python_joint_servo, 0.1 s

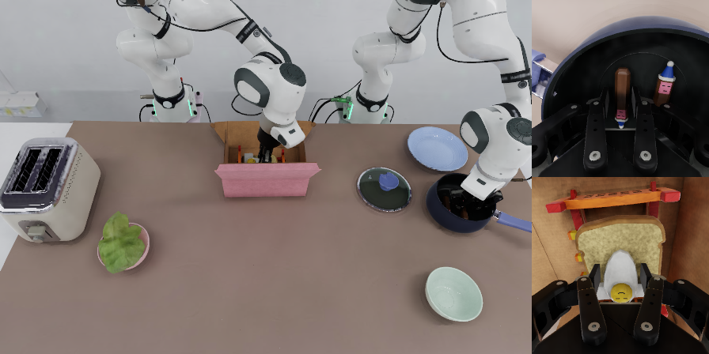R joints 11 14 36 -115 -19 116 -30, 403 -36 69, 0 -22 -98, 100 -4 1, 51. L joints 5 11 8 -126 6 139 18, 536 588 22, 2 12 -99, -12 -99 -12, 32. Camera 1052 -32 900, -58 1 -81, 0 100 2
right.servo_j([0.189, 0.246, 0.624, -2.010, -0.324, 2.033, -0.521])
right.gripper.move(0.051)
left.servo_j([0.086, 0.198, 0.139, -2.190, 0.113, 2.430, 0.312])
left.gripper.move(0.032)

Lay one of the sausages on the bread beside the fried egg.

right.servo_j([0.184, 0.230, 0.628, -1.995, -0.304, 2.005, -0.538])
left.servo_j([0.086, 0.195, 0.138, -2.192, 0.112, 2.427, 0.314])
